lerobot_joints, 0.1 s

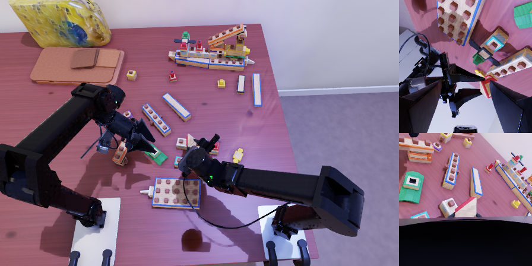R joints 65 82 39 6 33 -11, 238 -3 113, 77 39 -50, 63 -62 48, 31. L joints -14 89 68 -77 51 -125, 205 119 174, -24 -73 -64, 82 20 -53, 59. Camera -110 -43 851, 47 2 -88, 4 -100 0
{"right_j1.pos": 65.3, "right_j2.pos": 81.8, "right_j3.pos": 39.4, "right_j4.pos": 5.5, "right_j5.pos": 32.6, "right_j6.pos": -11.4, "right_grip.pos": 35, "left_j1.pos": -13.8, "left_j2.pos": 88.8, "left_j3.pos": 67.9, "left_j4.pos": -76.7, "left_j5.pos": 50.9, "left_j6.pos": -125.0, "left_grip.pos": 68}

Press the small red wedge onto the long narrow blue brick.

{"right_j1.pos": 70.0, "right_j2.pos": 80.5, "right_j3.pos": 38.9, "right_j4.pos": 9.5, "right_j5.pos": 33.4, "right_j6.pos": -16.3, "right_grip.pos": 0, "left_j1.pos": -13.1, "left_j2.pos": 92.2, "left_j3.pos": 68.1, "left_j4.pos": -79.9, "left_j5.pos": 55.6, "left_j6.pos": -124.3, "left_grip.pos": 67}
